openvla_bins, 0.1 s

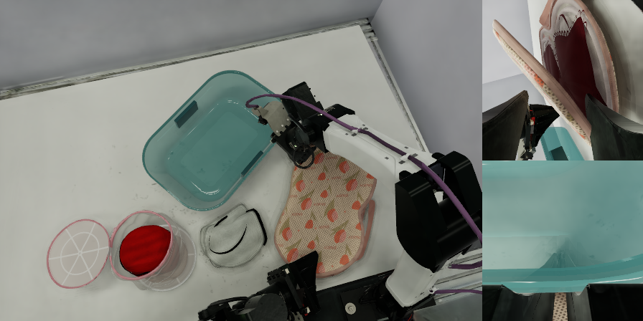R 136 -12 821, -22 13 97, 65 -71 25, 9. L 145 223 692, 84 -24 49, -35 47 81, 62. Camera 792, 0 -33 -94

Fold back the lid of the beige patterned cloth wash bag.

128 128 128 128 128 128 0 128 127 128 128 128 128 173
